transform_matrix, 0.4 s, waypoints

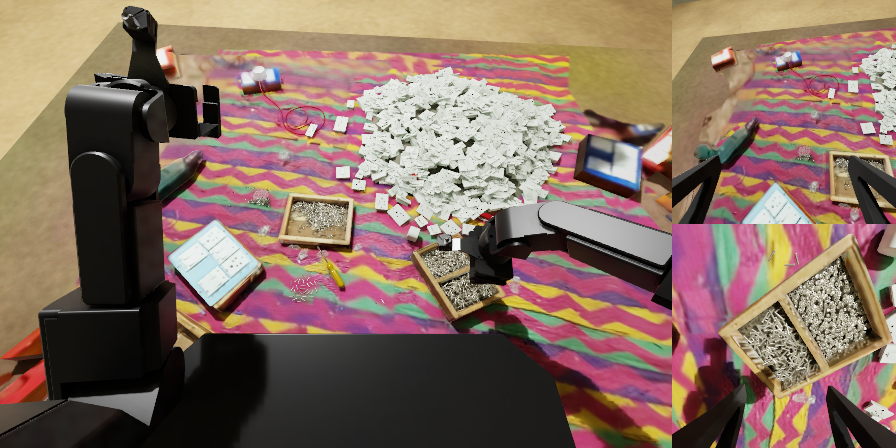R 456 -272 141, 0 0 -100, 98 -19 0, 60. L 604 266 446, 83 9 -55, 1 -99 -15, 99. Base. Camera 219 24 751, 49 1 -87, 0 -100 -1
right matrix: 0.191 0.982 0.003 0.456 0.982 -0.191 -0.002 -0.272 -0.001 0.003 -1.000 0.141; gripper: 0.060
left matrix: 0.555 0.013 0.832 0.604 -0.115 -0.989 0.092 0.266 0.824 -0.147 -0.547 0.446; gripper: 0.099
base: 0.000 0.000 0.000

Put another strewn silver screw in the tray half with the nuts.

done
